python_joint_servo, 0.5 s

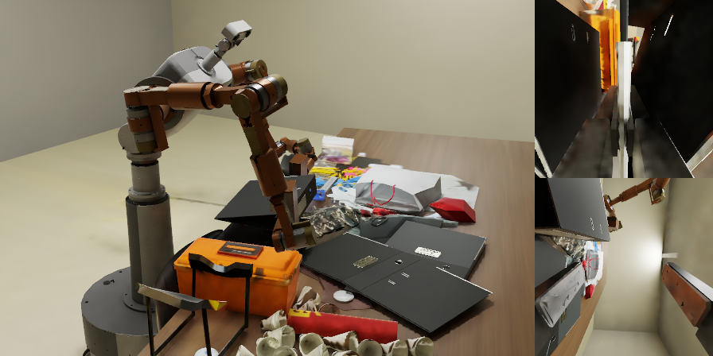R joints 56 55 -87 -81 64 -90 -76, 653 -308 311, -14 99 0, -8 -1 100, 60. L joints 29 64 -52 -106 -95 37 -28, 546 42 189, -6 -99 -10, 3 -10 99, 2. Base. Camera 1020 -1721 902, -28 90 -34, 95 30 0
right.servo_j([0.983, 0.953, -1.523, -1.408, 1.111, -1.564, -1.326])
right.gripper.move(0.060)
left.servo_j([0.502, 1.123, -0.902, -1.853, -1.655, 0.648, -0.480])
left.gripper.move(0.002)
base.move(0.000, 0.000, 0.000)

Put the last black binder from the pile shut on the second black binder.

left.servo_j([0.535, 1.128, -0.861, -1.864, -1.586, 0.623, -0.458])
left.gripper.move(0.000)
